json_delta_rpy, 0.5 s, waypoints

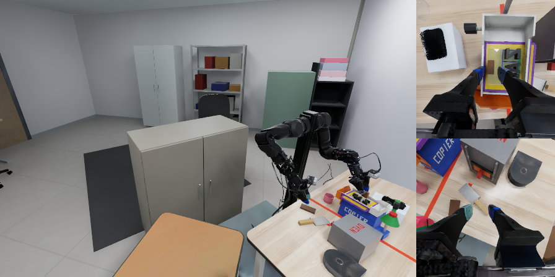R 205 -221 150, 60 25 -76, 38 -92 0, 30. L 347 76 165, 56 -6 -82, -12 -99 0, 28. Camera 590 -1112 843, -76 52 -39, 56 83 0

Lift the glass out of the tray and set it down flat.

{"right": {"position": {"x": -0.1, "y": 0.1, "z": 0.0}}, "left": {"position": {"x": 0.9, "y": -0.1, "z": 0.6}, "rotation": {"roll": 0.0, "pitch": -0.3, "yaw": 0.0}, "grip": 0.17}}
